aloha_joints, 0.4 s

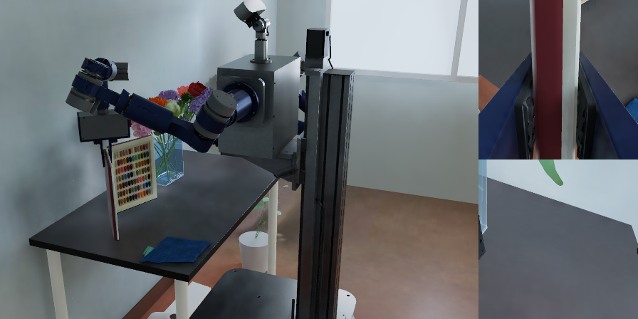R joints -137 69 120 -144 33 34 -15, 451 -404 147, 93 -1 -36, 10 -95 29, 86. L joints -32 63 25 -99 -116 71 -13, 497 234 251, 8 -10 -99, -77 -64 0, 14. Torso joints 507. Base. Camera -494 1564 844, 35 -87 -34, -93 -37 0
[-0.563, 1.099, 0.437, -1.726, -2.018, 1.232, -0.223, 0.16, -2.390, 1.210, 2.092, -2.519, 0.577, 0.595, -0.263, 1.00, 0.507, 0.000, 0.000, 0.000]

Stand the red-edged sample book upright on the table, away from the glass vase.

[-0.551, 1.085, 0.452, -1.664, -2.018, 1.248, -0.173, 0.00, -2.390, 1.210, 2.092, -2.519, 0.577, 0.595, -0.263, 1.00, 0.507, 0.000, 0.000, 0.000]
